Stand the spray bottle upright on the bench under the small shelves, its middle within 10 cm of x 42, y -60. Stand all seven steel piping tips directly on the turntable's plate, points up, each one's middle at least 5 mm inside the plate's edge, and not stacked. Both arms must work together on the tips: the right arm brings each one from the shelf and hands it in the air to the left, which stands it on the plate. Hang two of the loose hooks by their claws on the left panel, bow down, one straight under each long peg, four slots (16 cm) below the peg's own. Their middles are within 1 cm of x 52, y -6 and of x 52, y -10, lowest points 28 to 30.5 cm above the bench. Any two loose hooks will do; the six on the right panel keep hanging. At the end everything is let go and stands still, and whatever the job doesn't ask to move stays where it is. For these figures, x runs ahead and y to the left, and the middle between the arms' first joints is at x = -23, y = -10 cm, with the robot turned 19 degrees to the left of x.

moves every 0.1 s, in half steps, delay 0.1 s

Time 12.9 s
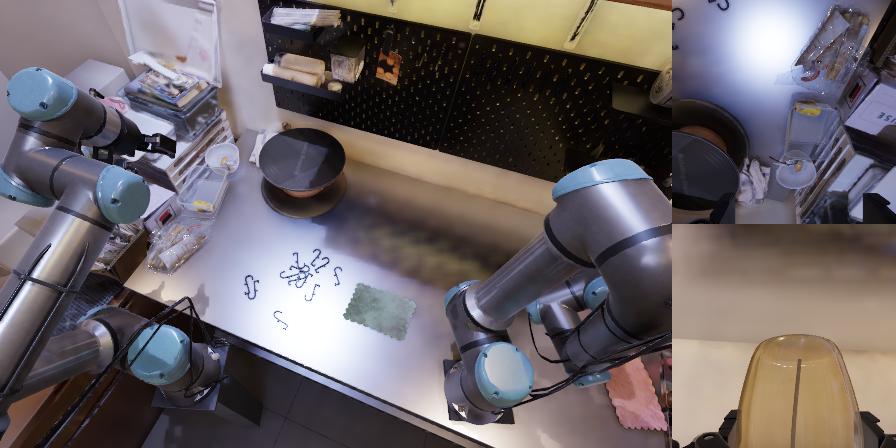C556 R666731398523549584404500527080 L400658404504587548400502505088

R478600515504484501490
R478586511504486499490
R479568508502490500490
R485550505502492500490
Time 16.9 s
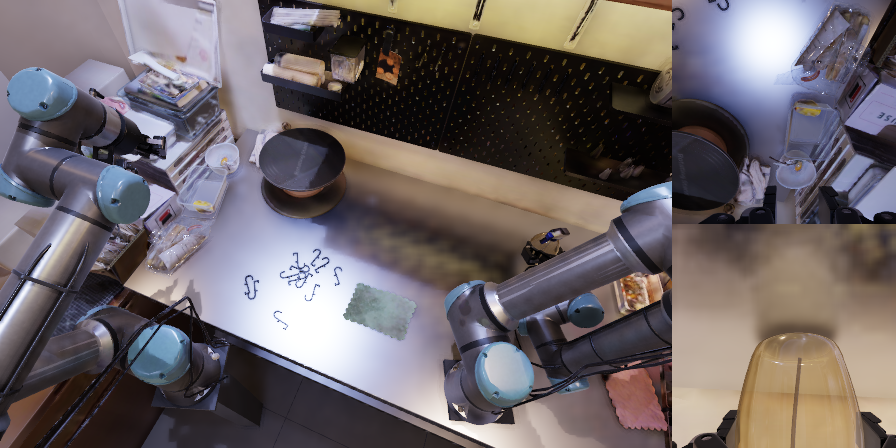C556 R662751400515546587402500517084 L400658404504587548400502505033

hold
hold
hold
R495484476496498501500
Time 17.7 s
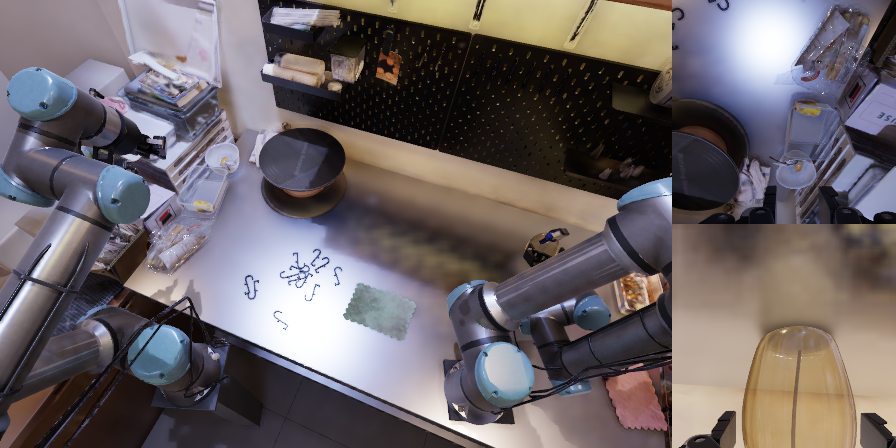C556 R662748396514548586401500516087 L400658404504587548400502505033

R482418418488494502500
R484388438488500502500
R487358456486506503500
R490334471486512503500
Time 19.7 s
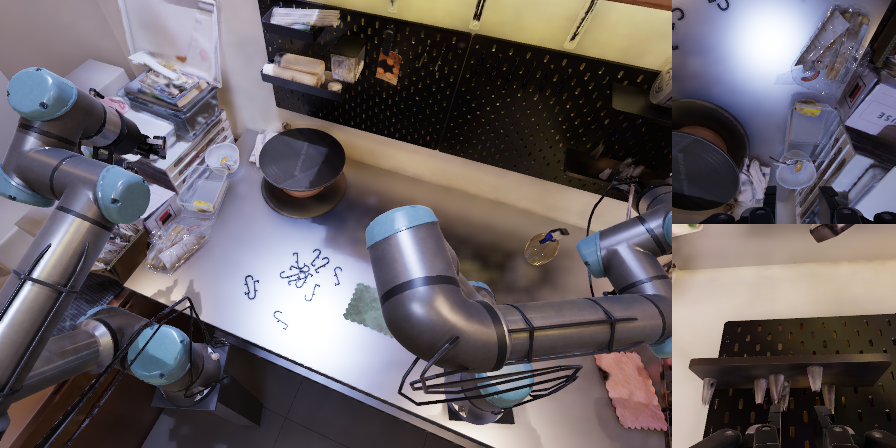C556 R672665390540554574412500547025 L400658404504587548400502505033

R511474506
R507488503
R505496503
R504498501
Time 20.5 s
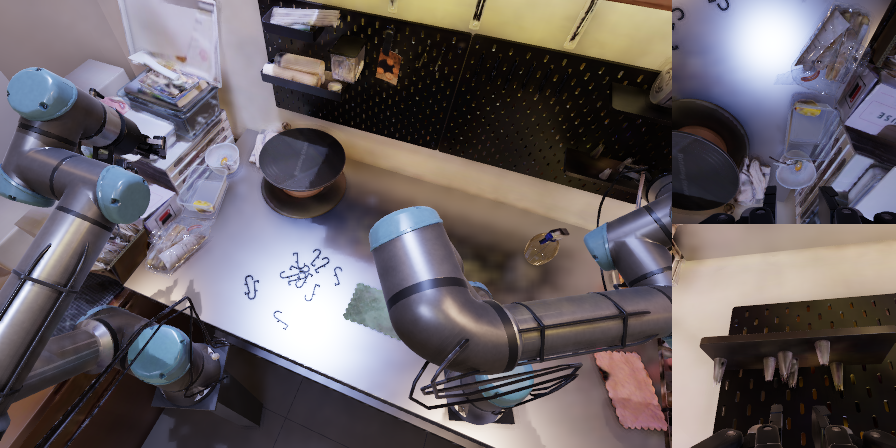C556 R674660391542553574413500550024 L400658404504587548400502505033

hold
R515502503
R555502511495502505500
R609506525487504509500
R663518541480506512500
R698534554475508515500
R704550561475508515500
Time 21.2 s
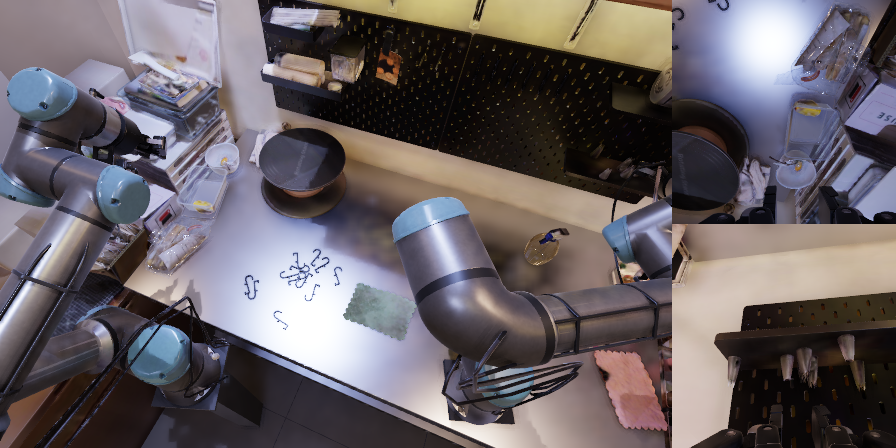C556 R685660393542557571414499551024 L400658404504587548400502505033

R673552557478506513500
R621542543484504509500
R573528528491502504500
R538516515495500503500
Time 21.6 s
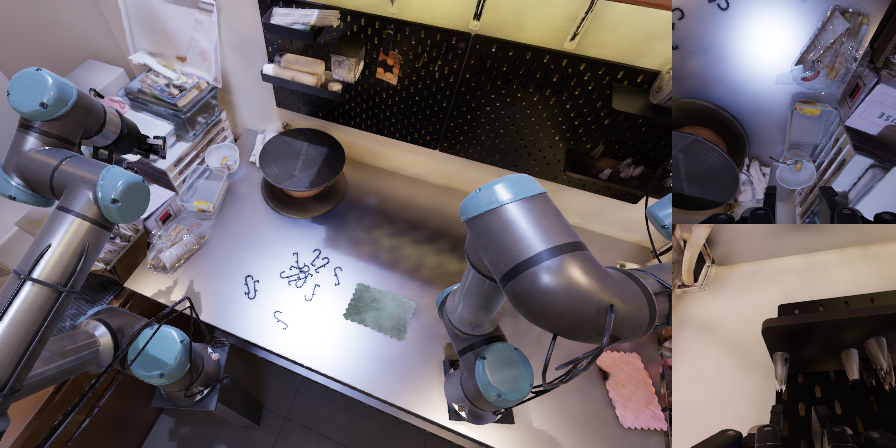C556 R707666399540565564415500553024 L400658404504587548400502505033

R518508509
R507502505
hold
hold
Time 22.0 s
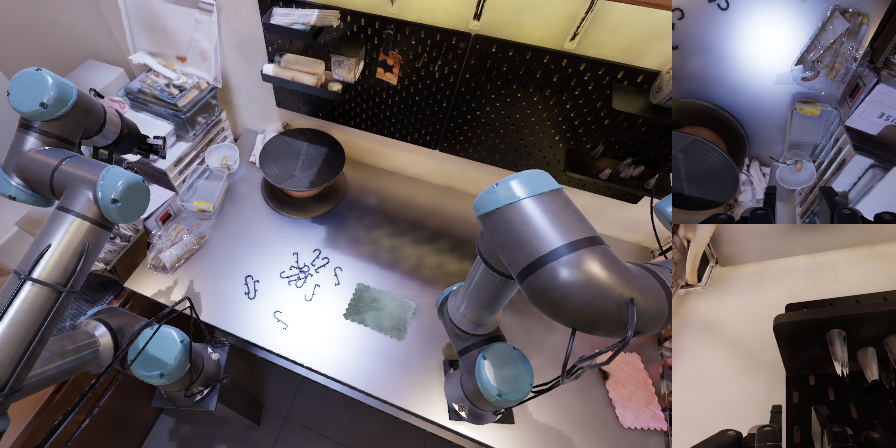C556 R710667401539567563415500553024 L400658404504587548400502505033

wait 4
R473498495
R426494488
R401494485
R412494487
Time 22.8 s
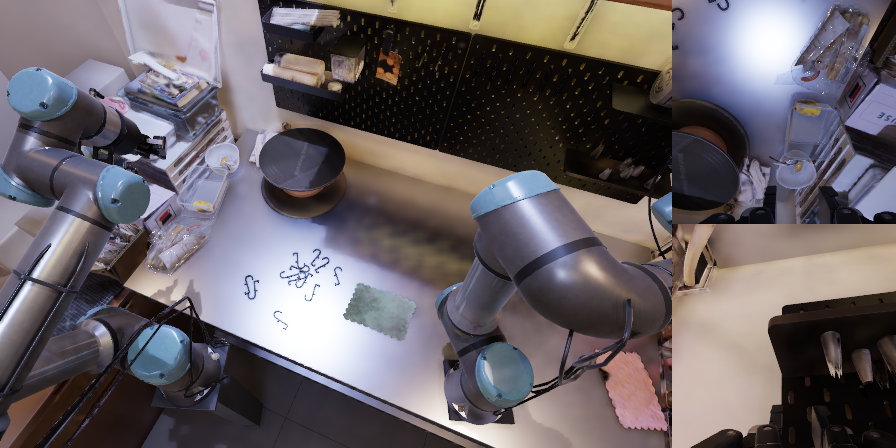C556 R707667401539567563415500553024 L400658404504587548400502505033

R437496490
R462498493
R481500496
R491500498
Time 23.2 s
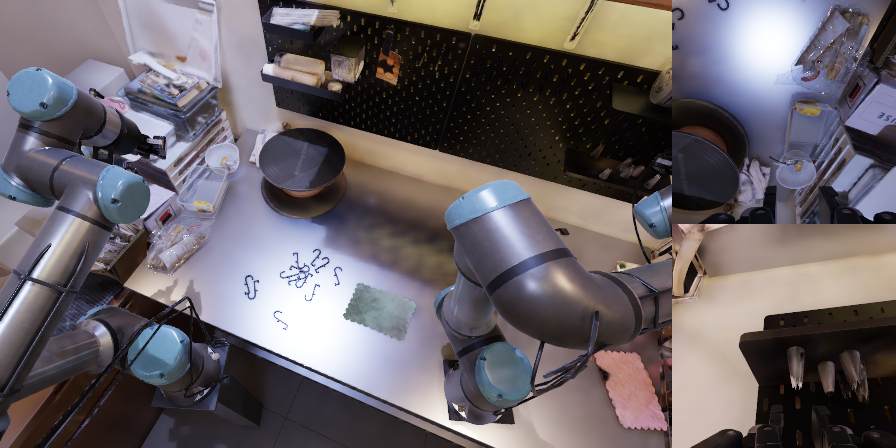C556 R698667399539567563415500553024 L400658404504587548400502505033

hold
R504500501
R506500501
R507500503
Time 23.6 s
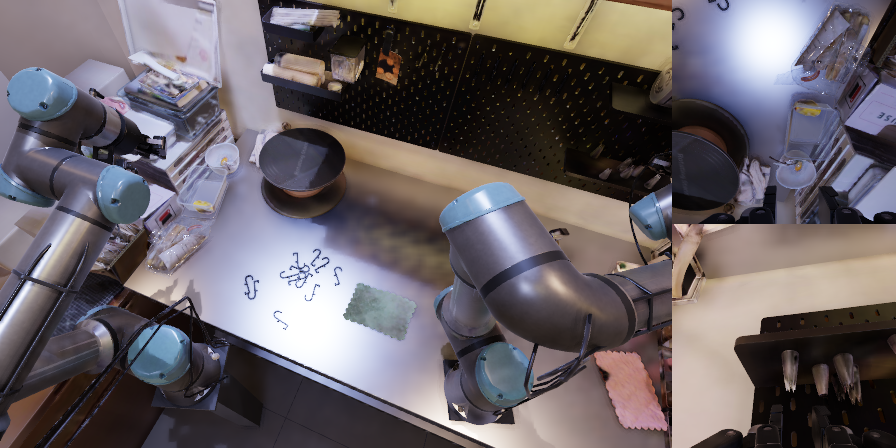C556 R697667399539567563415500553024 L400658404504587548400502505033

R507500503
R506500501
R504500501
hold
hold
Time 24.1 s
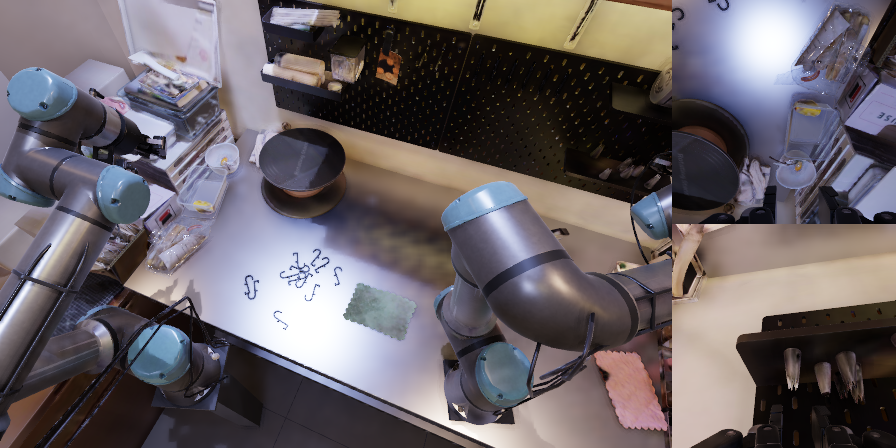C556 R698667399539567563415500553024 L400658404504587548400502505033

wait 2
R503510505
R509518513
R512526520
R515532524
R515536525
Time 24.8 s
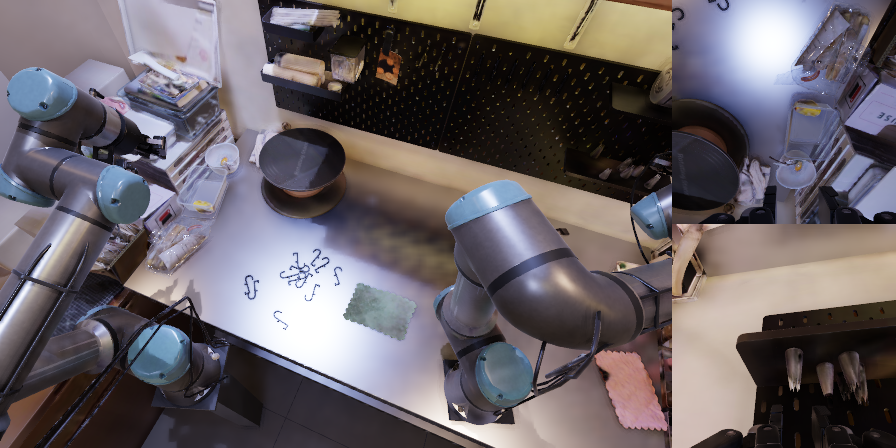C556 R699668400539567563415500553024 L400658404504587548400502505033

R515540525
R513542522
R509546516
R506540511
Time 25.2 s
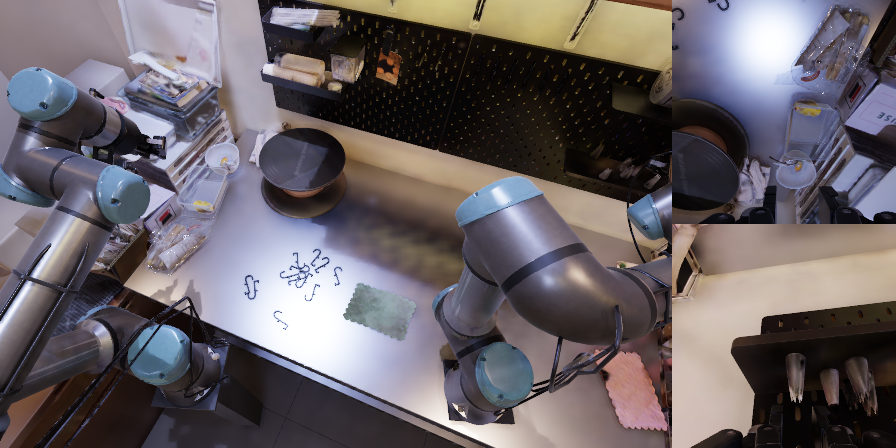C556 R701672403539567563415500553024 L400658404504587548400502505033

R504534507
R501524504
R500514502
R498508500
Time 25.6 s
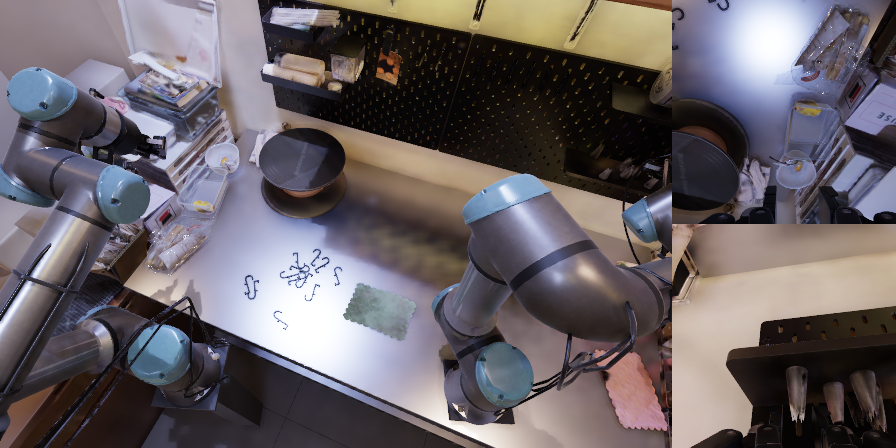C556 R701676404539567563415500553024 L400658404504587548400502505033

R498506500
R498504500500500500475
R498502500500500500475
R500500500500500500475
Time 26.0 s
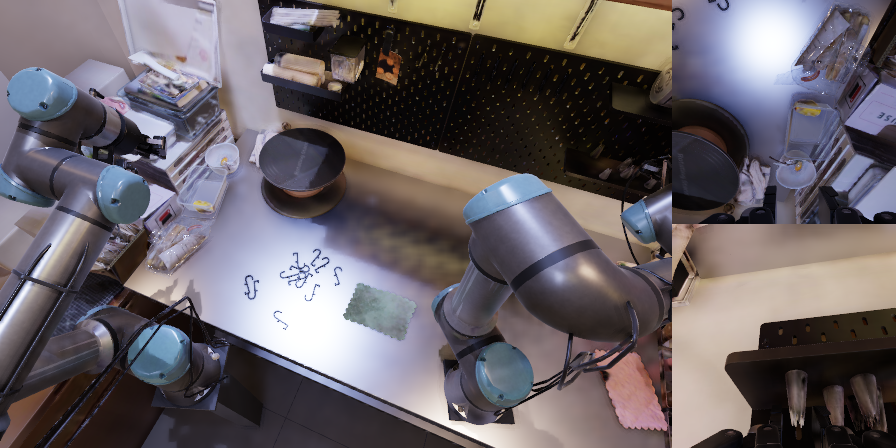C556 R701677404539567563415500553024 L400658404504587548400502505033

hold
R500498500500500500490
R500498500500500500490
R500478498500500500490
R498458498
R491440485
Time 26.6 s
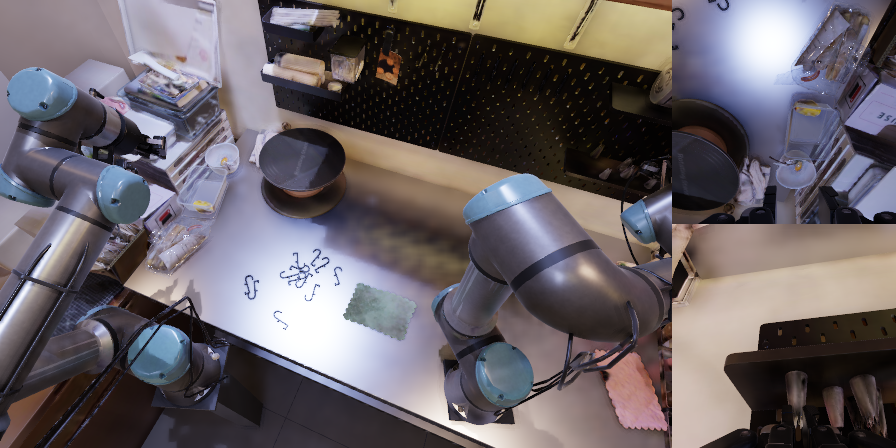C556 R701677404539567563415500553010 L400658404504587548400502505033

R485428475
R478426464
R473428454
R476444464
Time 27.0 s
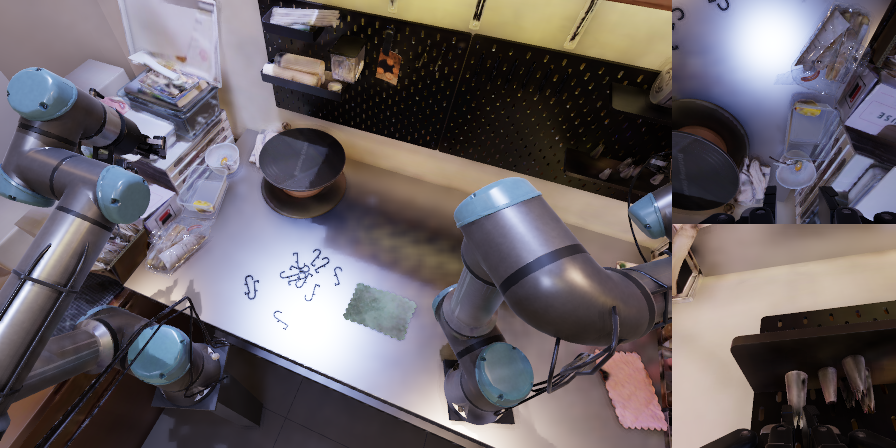C556 R700670402539567563415499553010 L400658404504587548400502505033

R482460473
R491476484
R496486491
R499490496
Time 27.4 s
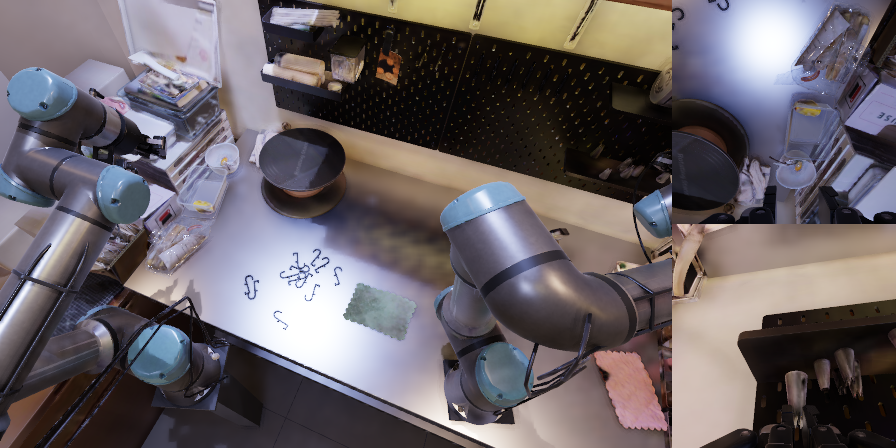C556 R697665399539567563415499553010 L400658404504587548400502505033

R500492498
R500494498
R500496500
hold
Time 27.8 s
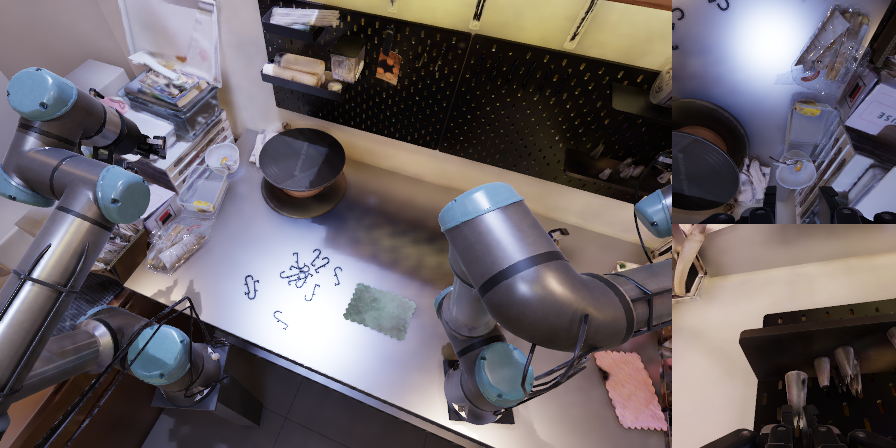C556 R697664398539567563415500553010 L400658404504587548400502505033

hold
L507498507
L527494523504506497500
L556488548507514496500
L597480578513522493500
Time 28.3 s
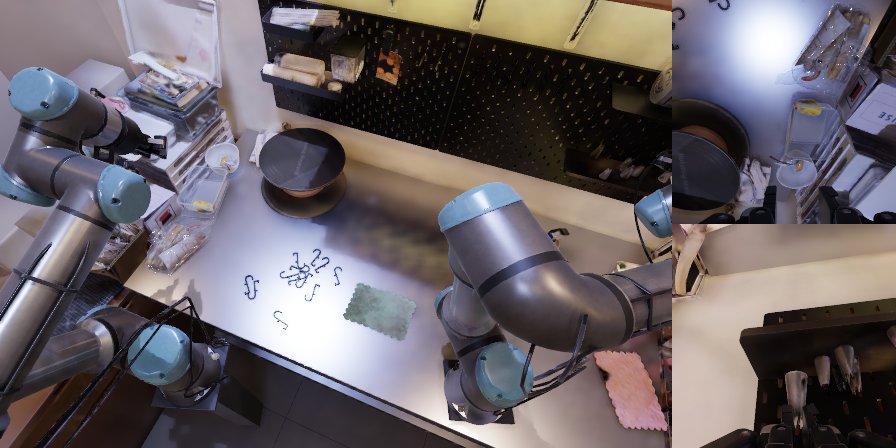C556 R697664398539567563415500553010 L401658405505587549400502506033

L644472606518532490500
L691466629524542487500
L736464642527550482500
L696472612522542485500
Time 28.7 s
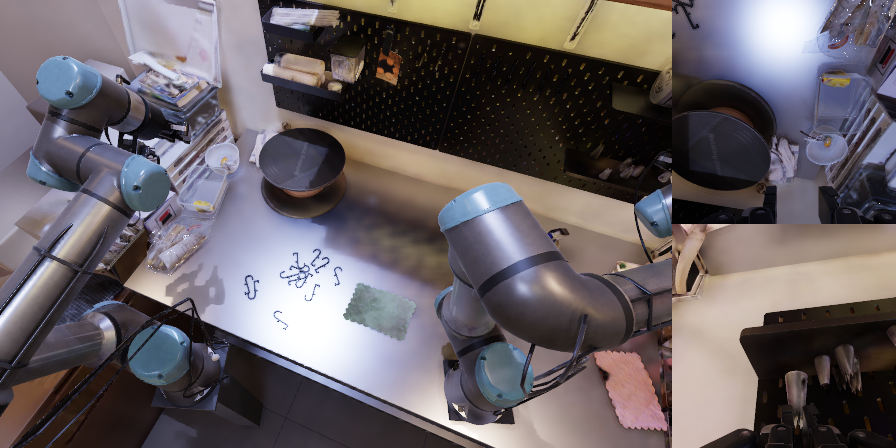C556 R697664398539567563415500553010 L416655416514583553402505518033

L728472610525546485500
L761472603527552482500
L716478579524542485500
L757478573527548482500
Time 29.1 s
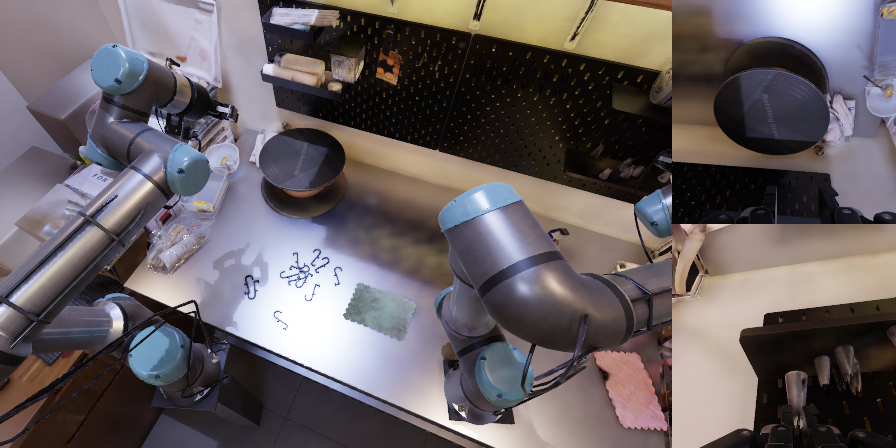C556 R697664398539567563415500553010 L443652430530576558408508537033

L793482560529554480500
L741486542523544483500
L779490528527550480500
L707494514519538484500
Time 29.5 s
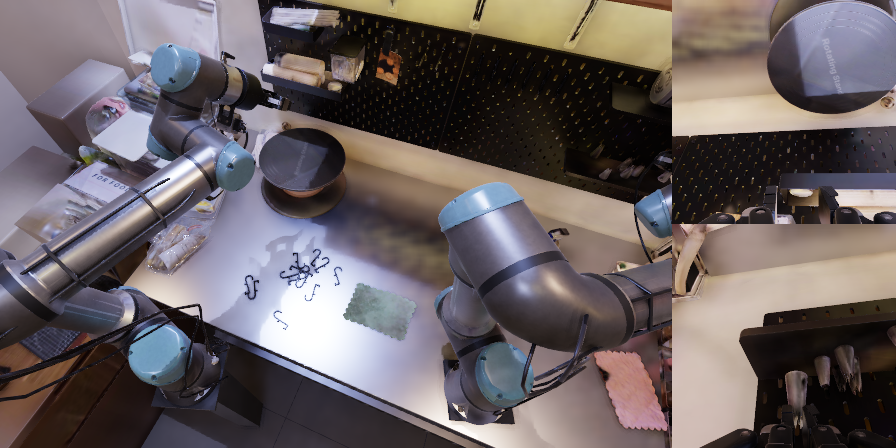C556 R697664398539567563415500553010 L474650438547567558418510556033

L746498498525544481500
L779504477528552478500
L730504477523542481500
L754510455526548478500
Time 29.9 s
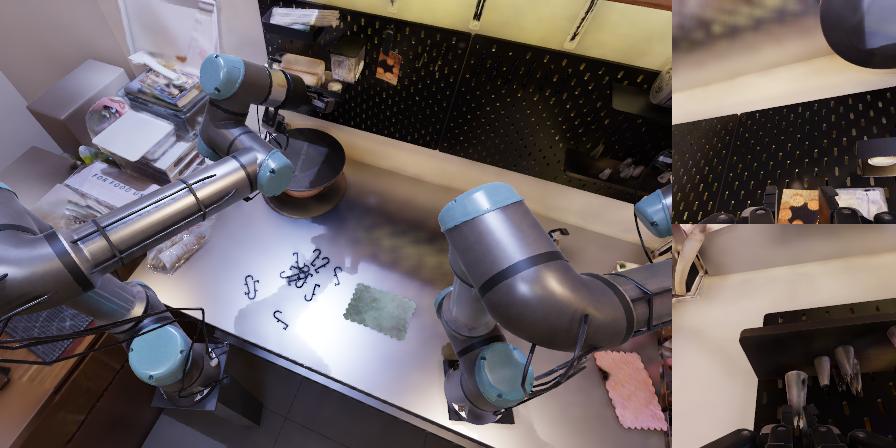C556 R697664398539567563415500553010 L504649439562557554430509571033

L762516433526550476500
L708514440521540482500
L717518422522542479500
L710522409522540479500
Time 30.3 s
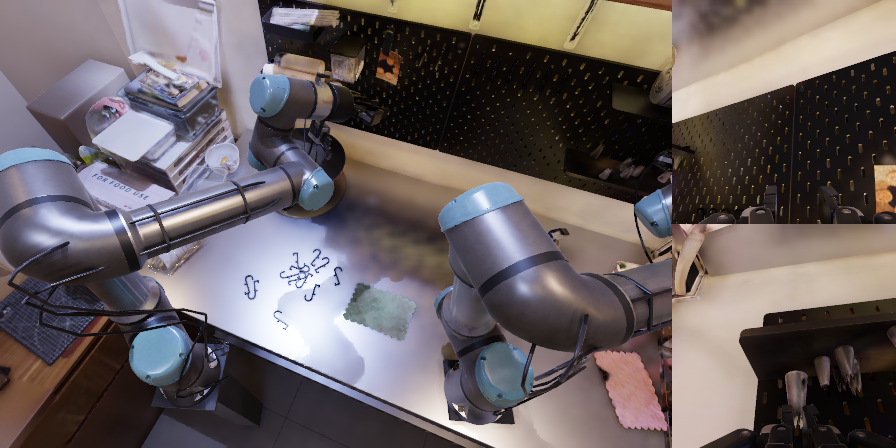C556 R697664398539567563415500553010 L533651433576546546446507584033

L706524398522542479500
L691526393520540480500
L658524403517534482500
L617520424514526487500
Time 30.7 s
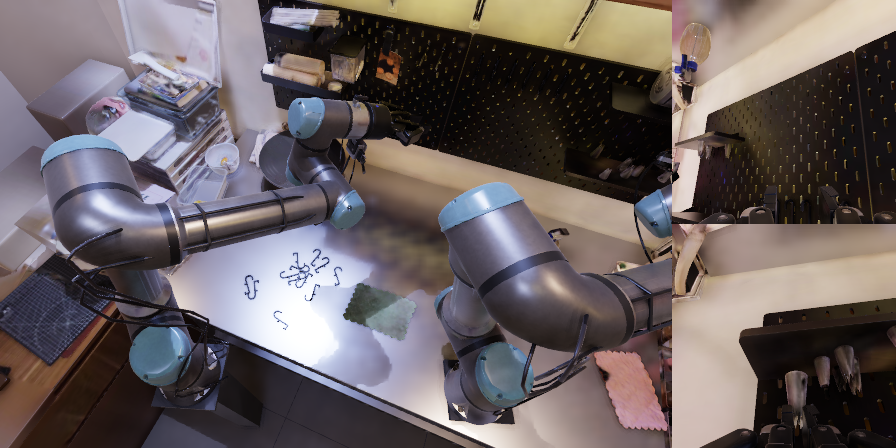C556 R697664398539567563415500553010 L557654422586535536461503592033

L575514448508516490500
L543508469505510495500
L523504483504504497500
L511502492
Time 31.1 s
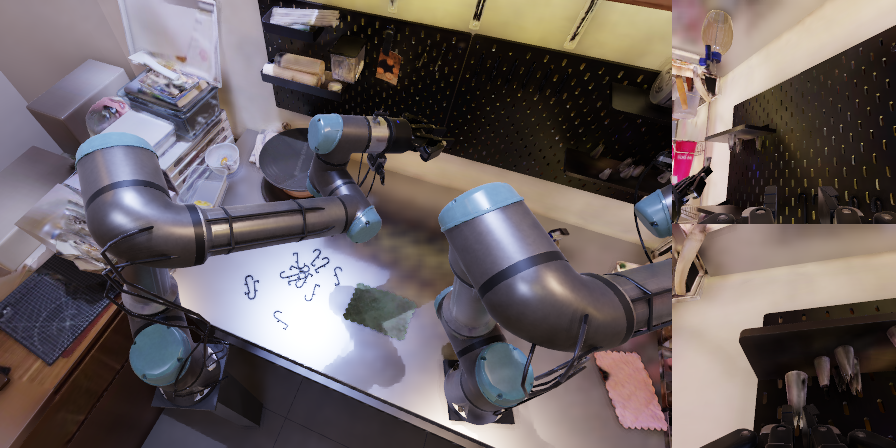C556 R697664398539567563415500553010 L568655415591530530469500595033

L507502495
L504502497
hold
hold
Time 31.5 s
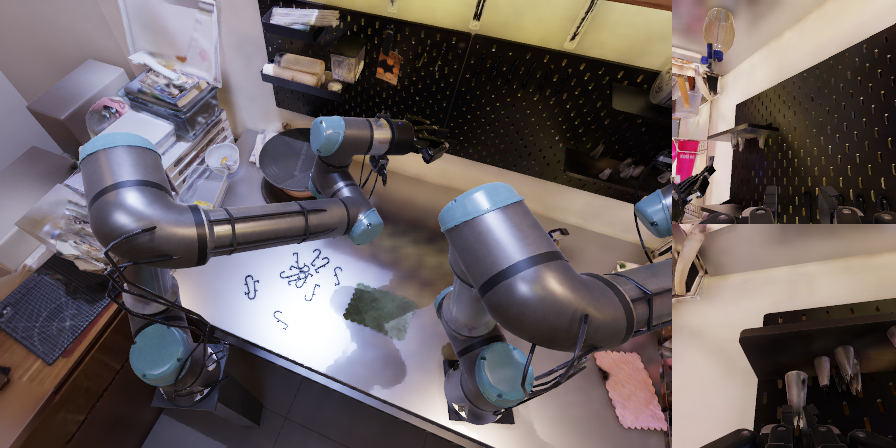C556 R697664398539567563415500553010 L569655414591529529469500595033

hold
R484498511500496500490
R437496541500486500490
R363492582500470500490
R277488620500450500490
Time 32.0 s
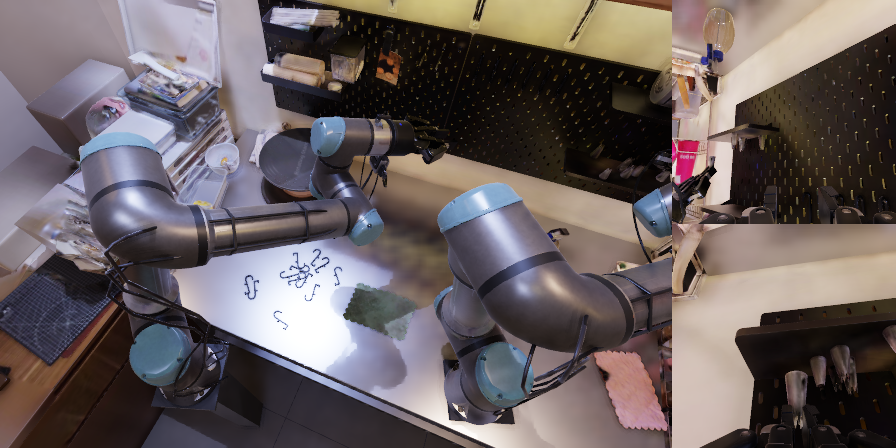C556 R695664400538567564414500551010 L569656414591529530469500595033

R300490603500456500490
R237488614500442500490
R298492581500456500490
R233490584500444500490
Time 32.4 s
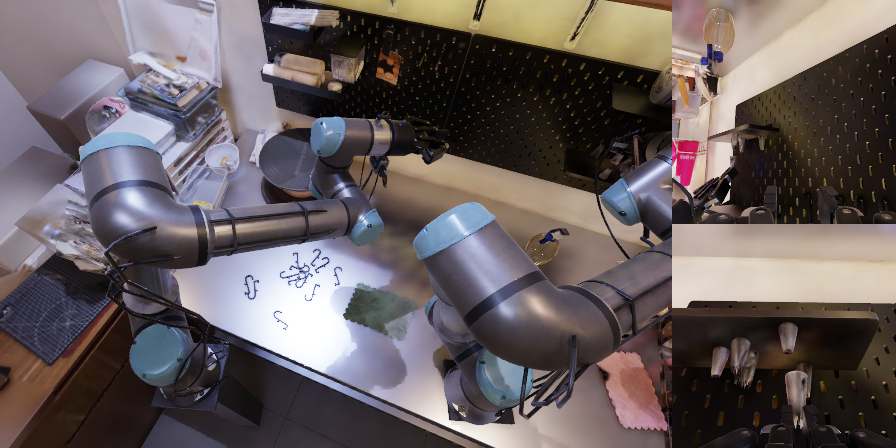C556 R670663413525567570406500534010 L569656414591529530469500595033

R292494560500456500490
R225492555500442500490
R285494537500454500490
R228494526500442500490
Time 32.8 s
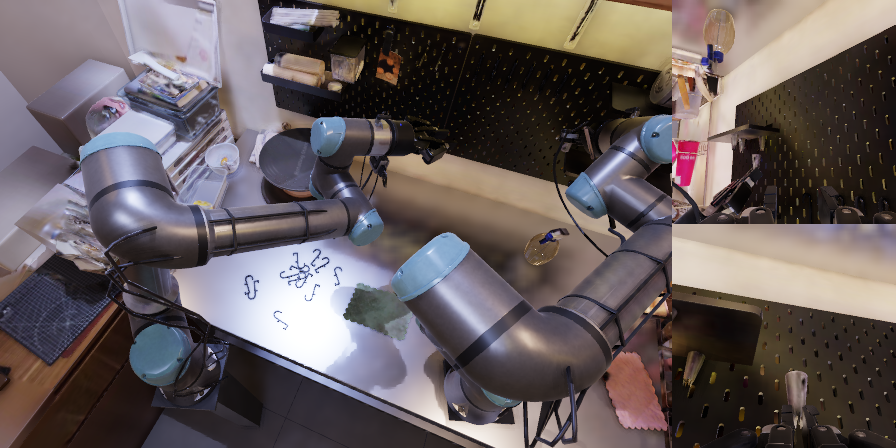C556 R642662422510567574401500514010 L569656414591530529469500595033

R291496513500456500490
R249496499500448500490
R237498481500444500490
R288498481500454500490
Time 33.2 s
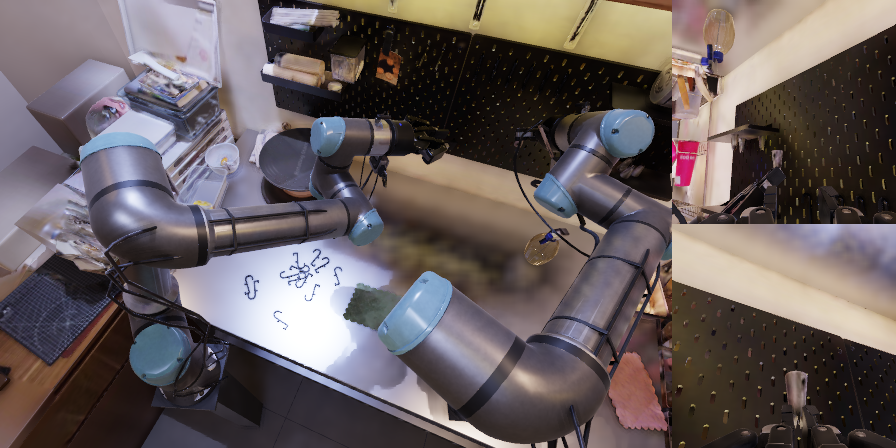C556 R613661424494567574400500493010 L569656414591530529469500595033

R300498471500456500490
R345500472500466500490
R392500479500476500490
R432500485500486500490
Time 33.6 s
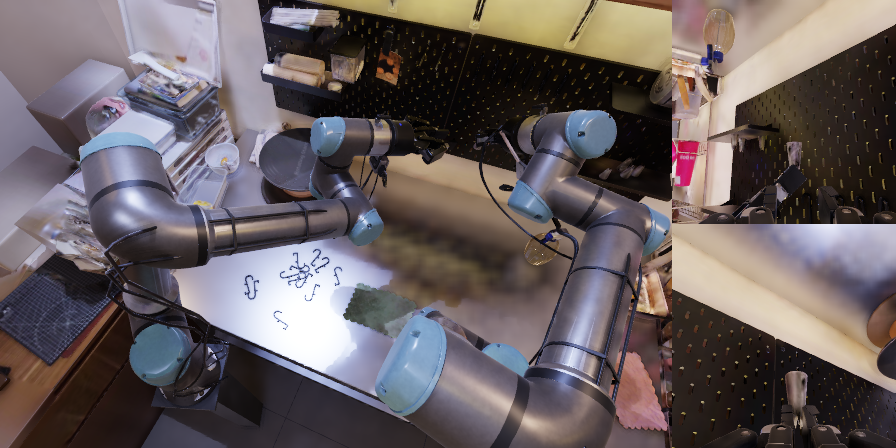C556 R589661422481567572403500474010 L569656414591530529469500595033

R464500491500492500490
R481500496
R491500498
R496500499
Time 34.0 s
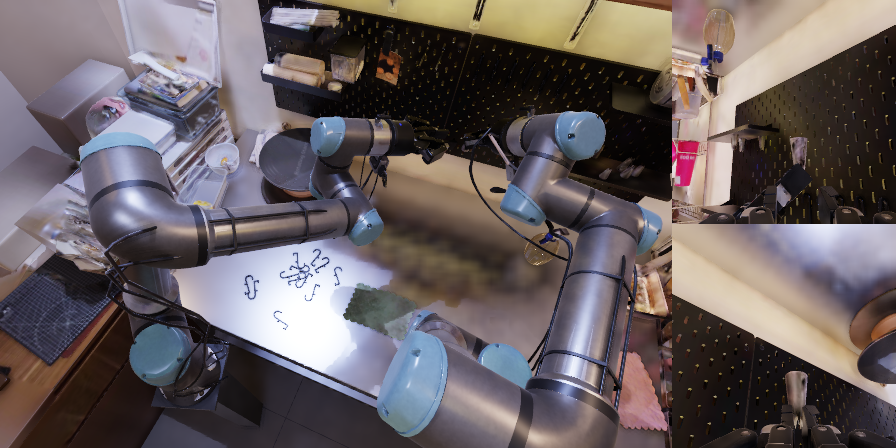C556 R583661420478567571405500470010 L569656414591530529469500595033

hold
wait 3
L507508503
L514518507
L520528510
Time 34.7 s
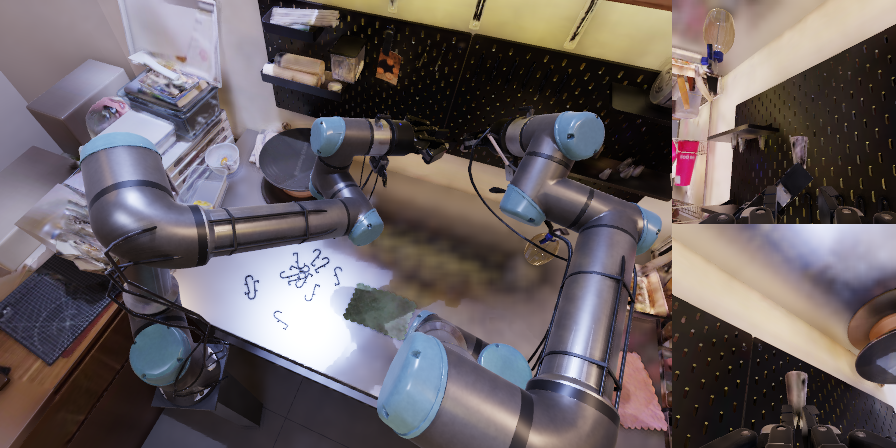C556 R582661420477567571405500469010 L569656414591529530469500595033

L523536512
L525538511
L527540513
L527540513
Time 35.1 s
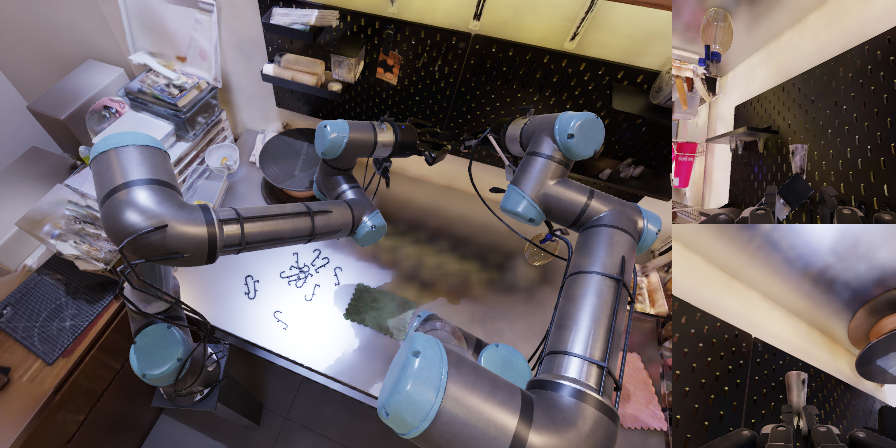C556 R582661420477567571405500470010 L571659415591529530469500595033

L527540513
L529536511
L529532511
L529528511
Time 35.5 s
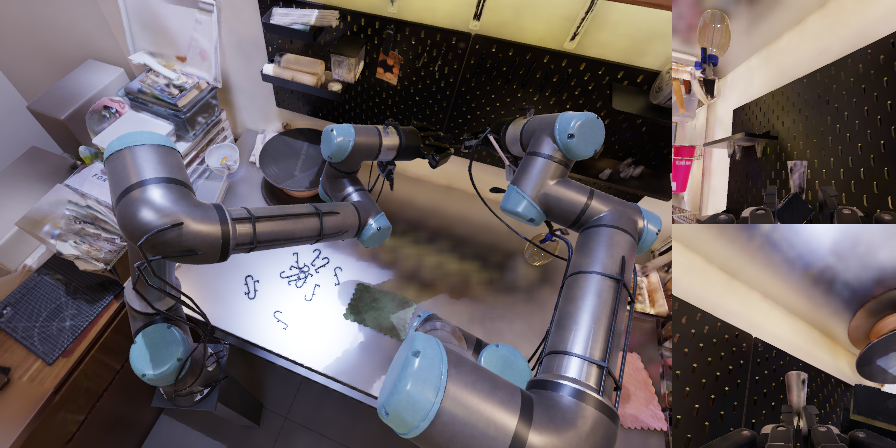C556 R582661420477567571405500470010 L574663417591529530469500595033

L528524509
L526522509
L524520507
L520518506
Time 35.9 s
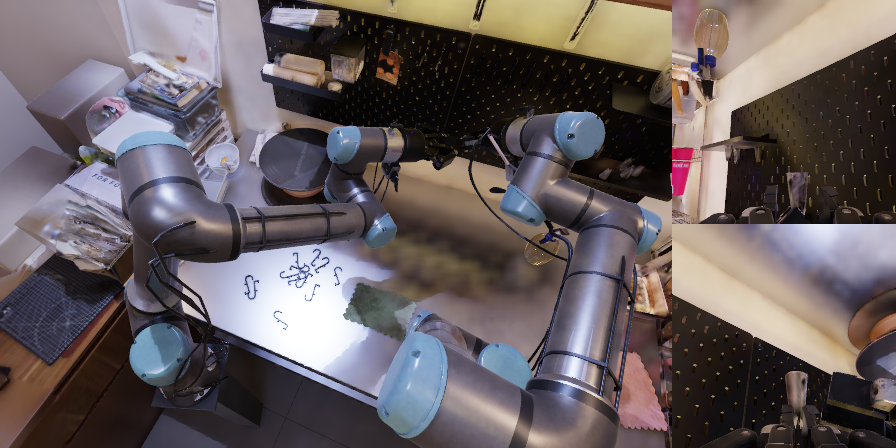C556 R582661420477567571405500470010 L577665418591529530469500595033

L517514505
L517512505
L517510503
L517510503
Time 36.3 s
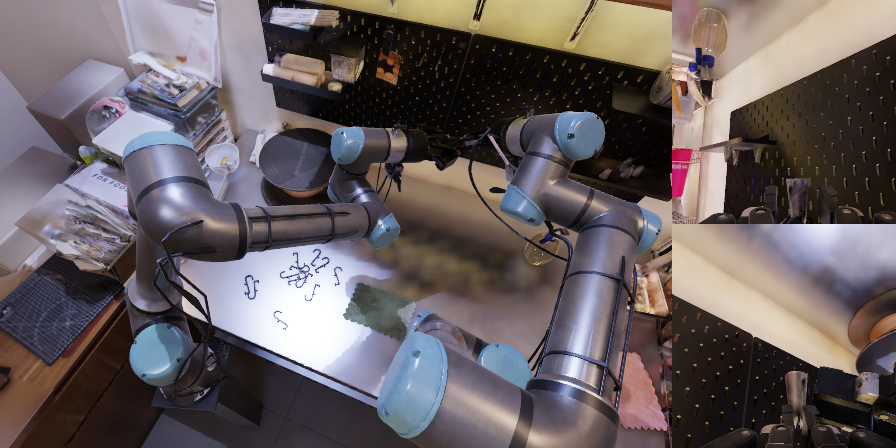C556 R582661420477567571405500470010 L579666419591529530469500595033

L515510503
L515510503
L513508504
L513508504
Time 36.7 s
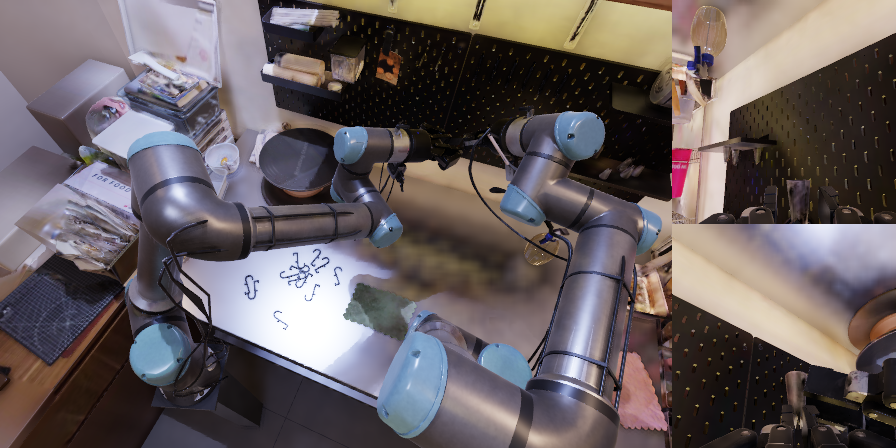C556 R582661420477567571405500470010 L581666419591529530469500595033

L513508502
L513508502
L511508502
L511508502
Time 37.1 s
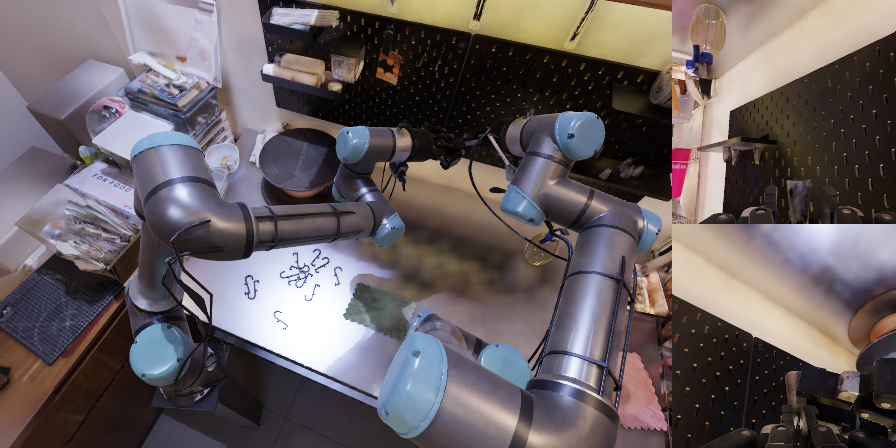C556 R582661420477567571405500470010 L582666420591529530469500595033

L511508502
L511508502
L511508502
L511508502
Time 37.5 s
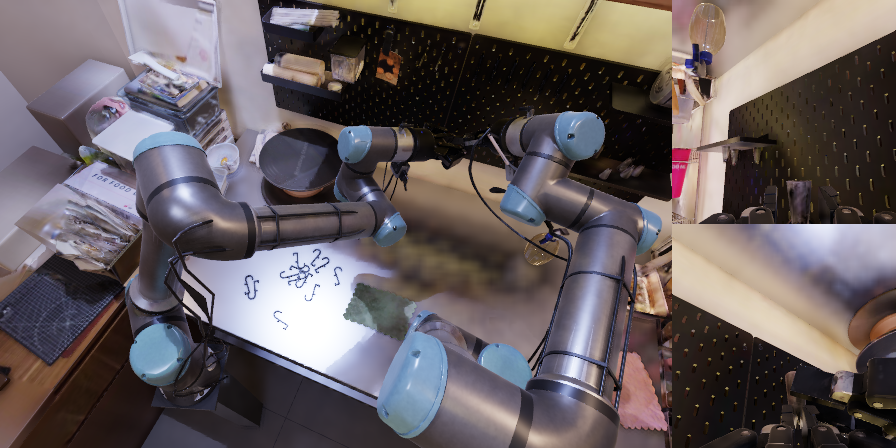C556 R582661420477567571405500470010 L583666420591529530469500595033

L511508502
L510508500
L508508500
L506508499
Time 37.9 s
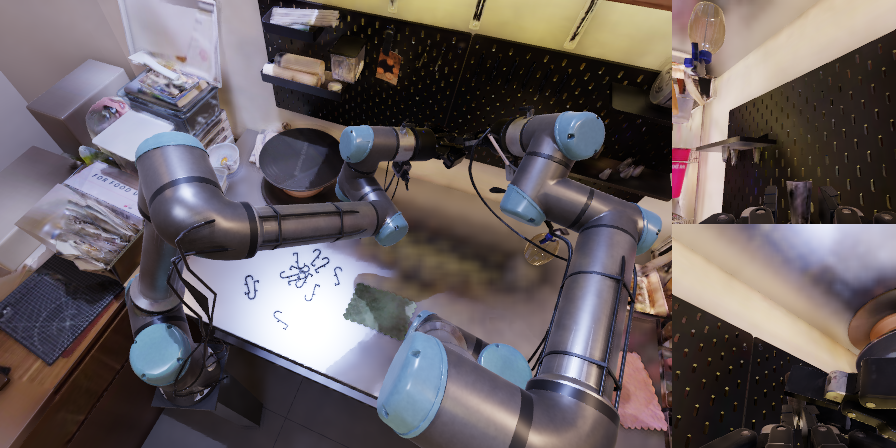C556 R582661420477567571405500470010 L584666420591529530469500595033

L504508499498500500468
L504508499498500500468
L502508500498500500468
L502506500
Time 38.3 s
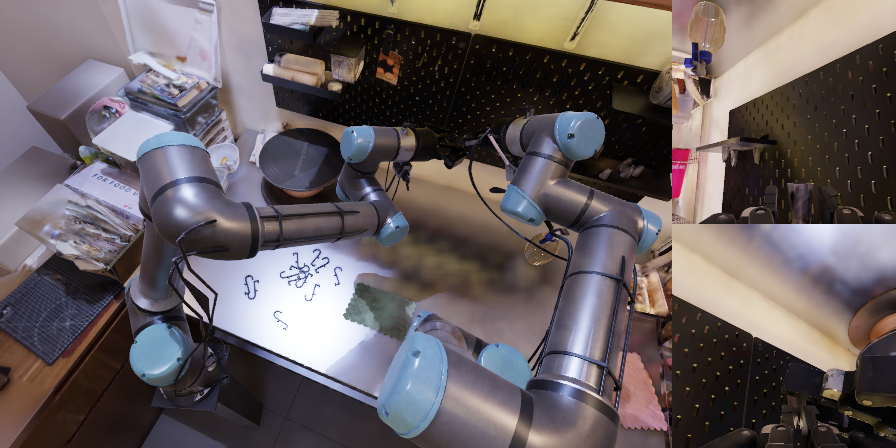C556 R582661420477567571405500470010 L584667420591529530469500595028

L502504500500500500478
L502502498500502500485
L500502498500502500485
L500502498500502500485
R498498500500500500514
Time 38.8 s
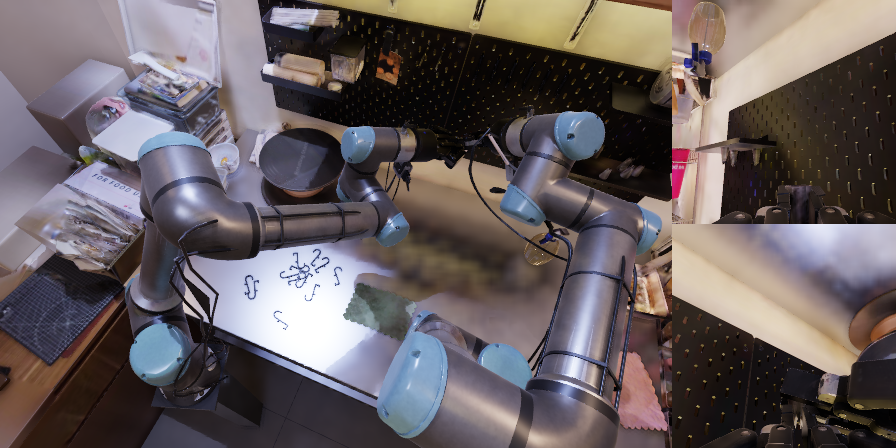C556 R582661420478567571405500470010 L585667421591529530469500595016

R498498500500500500513
R498498500500500500513
R498498500500500500513
R498486500
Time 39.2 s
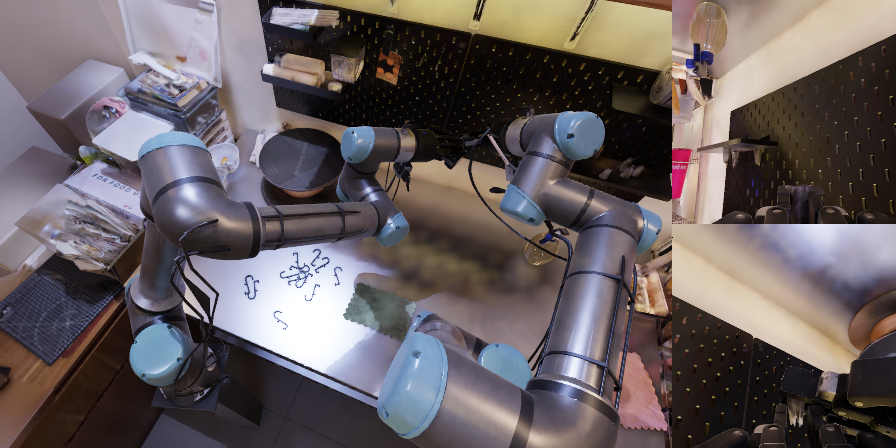C556 R582661420478567571405500470021 L585667420591529529470500595016

R500472500
R521456494
R542442487
R540452488
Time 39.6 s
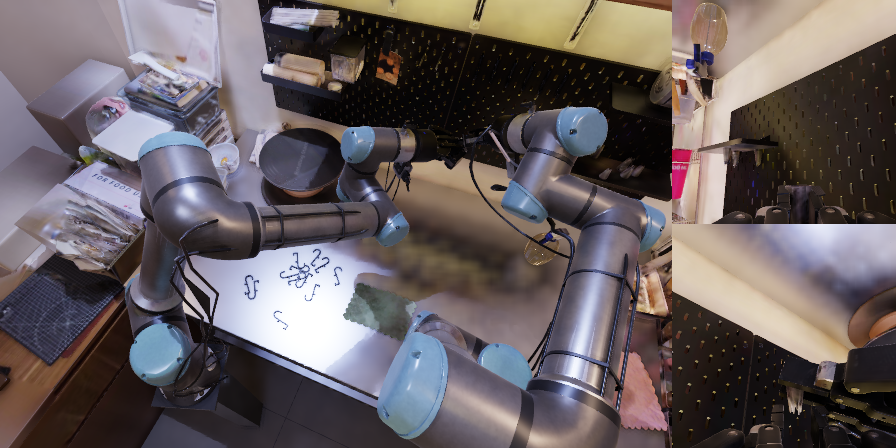C556 R583658420478567571405500470023 L585667420591529529470500595016

R533464489
R519478492
R509488496
R505494497
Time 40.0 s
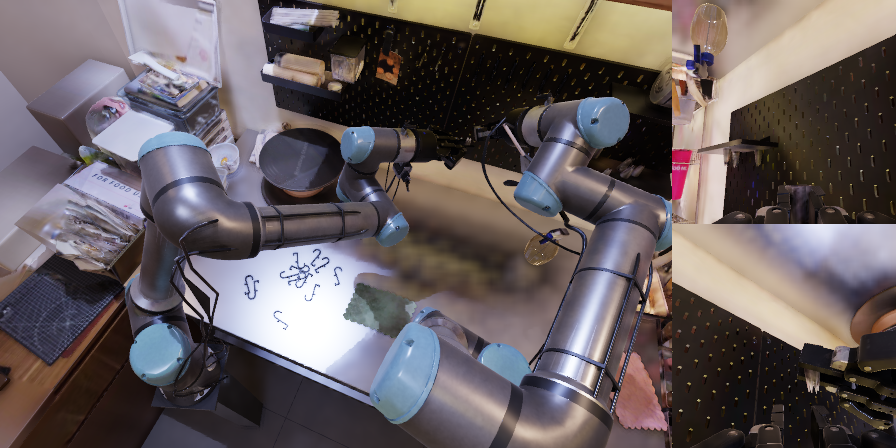C556 R587653419478567570405500470023 L585668420591529529470500595016

R502496500
hold
hold
L487510517500496500490
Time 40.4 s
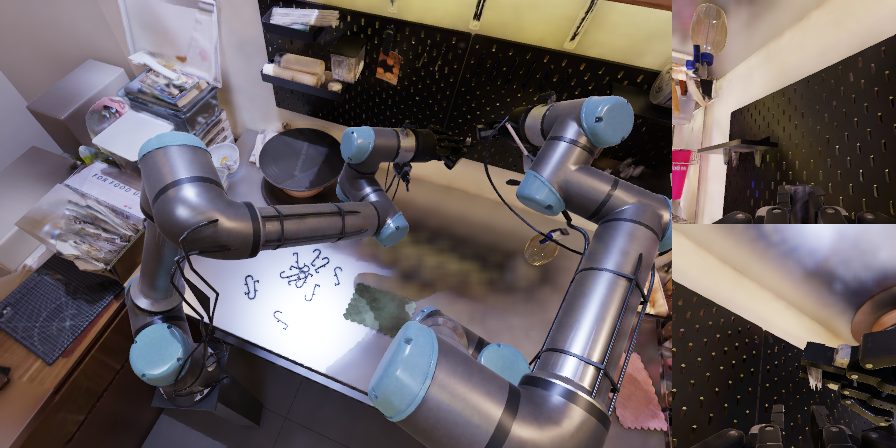C556 R587652419478567571405500470023 L585668420591529529470500595016

L451544561500484500490
L390592624500468502490
L311648689500450502490
L331636664498456502490
L365604623498466502490
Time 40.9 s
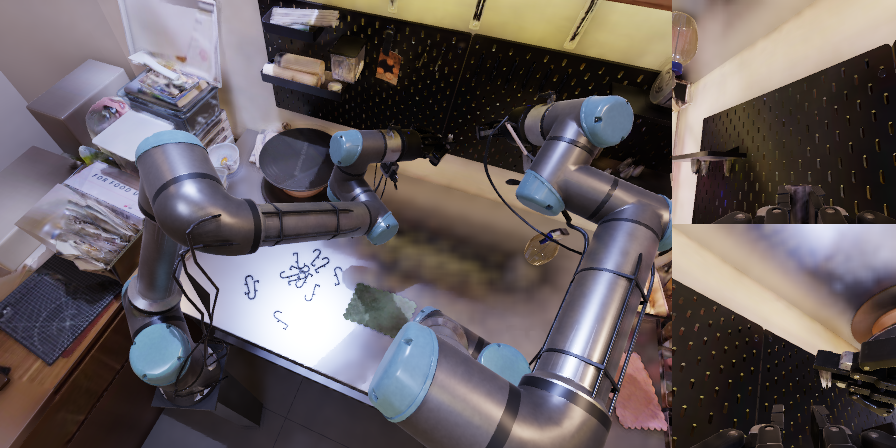C556 R587652419478567571405500470023 L573676433587529539459500591016

L312628642498456500490
L352600605500466500490
L260642644500448500490
L304614611500458500490
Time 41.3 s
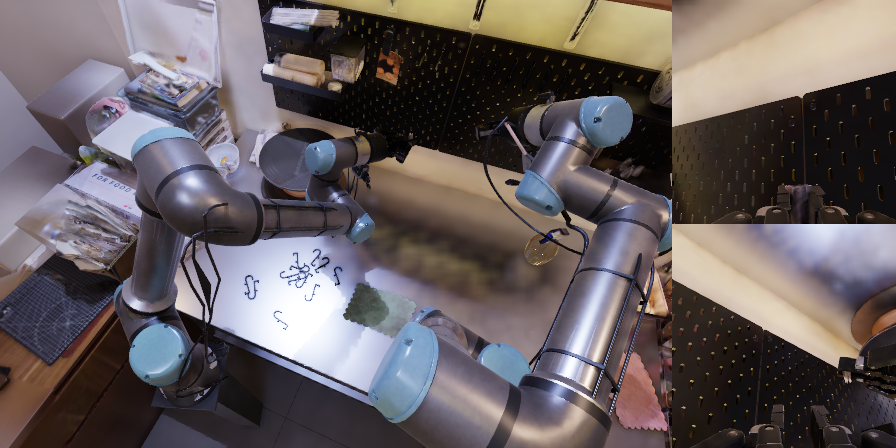C556 R587653419478567571405500470023 L553689449580529553445500583016

L218644630500444500490
L276612594498456500490
L205634596498444500490
L271602566498456500490
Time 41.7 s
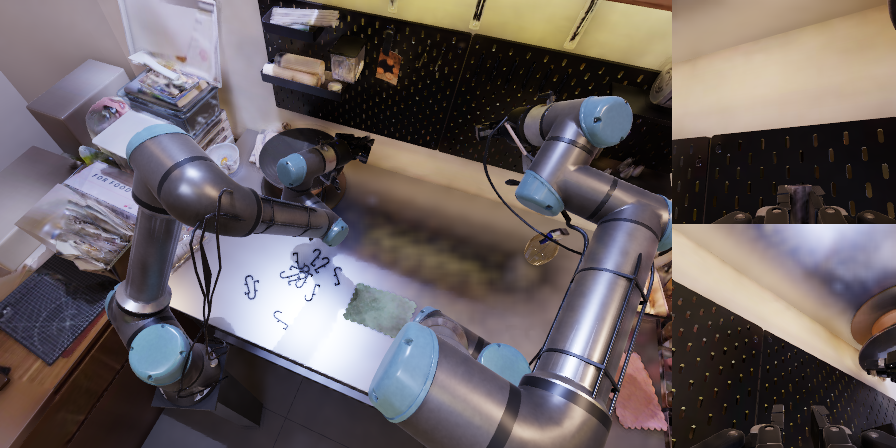C556 R587653419478567571405500470023 L525704464567529568429500570016

L216614561500446500490
L283584539500460502490
L249588530500454500490
L252582515500456500490
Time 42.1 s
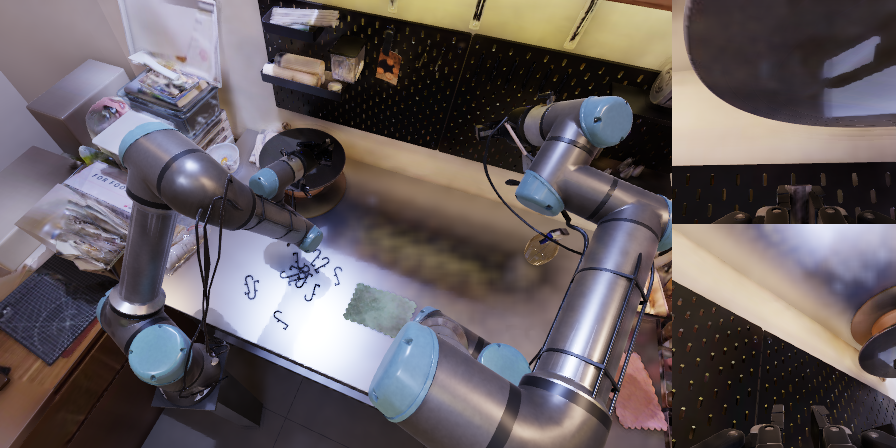C556 R587653419478567571405500470023 L494716472552529580416500555016

L306564508500464500490
L343550501500472500490
L402534497500482500490
L440522498498490500490
